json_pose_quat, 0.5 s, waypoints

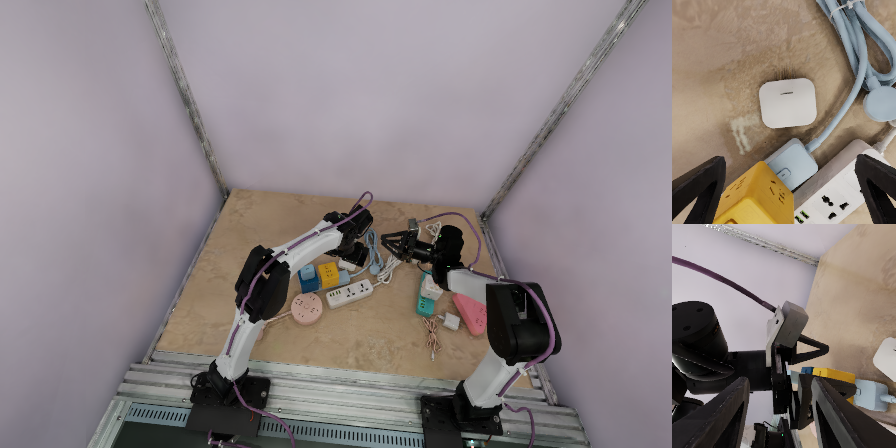R 410 -89 205, 31 95 -9, 25 -17 -95, 42. L 406 25 106, 28 -8 -96, -30 -95 -1, 87. Camera -90 42 871, 64 3 -77, 9 -100 3
{"right": {"position": [0.410, -0.089, 0.205], "rotation": [0.644, -0.738, 0.009, -0.203], "gripper": 0.042}, "left": {"position": [0.406, 0.025, 0.106], "rotation": [0.020, 0.977, -0.152, 0.149], "gripper": 0.087}}

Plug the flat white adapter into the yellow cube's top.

{"right": {"position": [0.389, -0.098, 0.248], "rotation": [0.669, -0.705, -0.049, -0.230]}, "left": {"position": [0.419, 0.018, 0.088], "rotation": [0.022, 0.980, -0.107, 0.168], "gripper": 0.088}}
